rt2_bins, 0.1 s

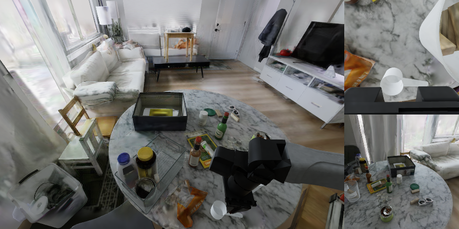R 346 184 94, 8 -9 -99, -75 -67 0, 11. Camera 358 433 589, 58 -53 -62, -65 -76 3

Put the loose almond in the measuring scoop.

0 130 129 126 127 128 134 255
